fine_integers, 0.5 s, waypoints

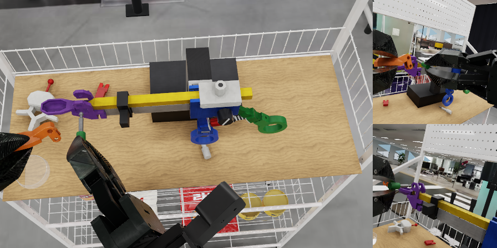R 474 162 229, 86 49 -14, 1 -29 -96, 11. L 478 243 238, 68 -71 -18, -27 0 -96, 13. Camera 239 38 774, 43 -3 -90, -8 -100 0
47395,16218,22914,-16708,7015,-9658,1096,47784,24272,23761,-10032,19311,-17345,1285

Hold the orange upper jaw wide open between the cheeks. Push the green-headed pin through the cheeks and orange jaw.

47501,16408,23077,-16589,7120,-9622,0,50202,23791,27165,-5722,21418,-15015,0
